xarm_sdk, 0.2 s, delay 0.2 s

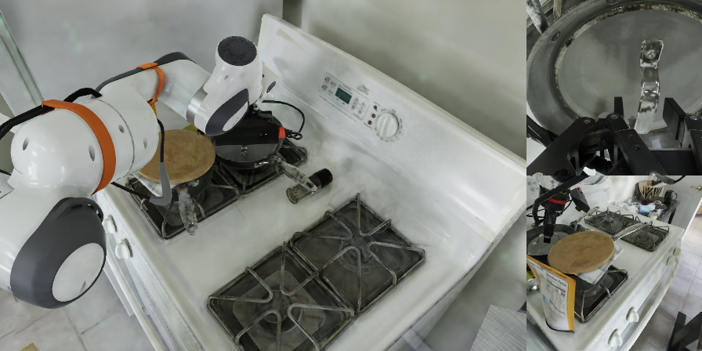R 754 316 96, 25 31 -92, -78 62 -1, 43. Camera 288 -301 791, 44 51 -74, 76 -65 0
arm.set_servo_cartesian([753.7, 316.3, 96.0, -179.7, 23.3, -128.4])
arm.set_gripper_position(411)

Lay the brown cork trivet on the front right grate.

arm.set_servo_cartesian([749.3, 314.9, 98.5, -179.6, 23.9, -127.9])
arm.set_gripper_position(404)
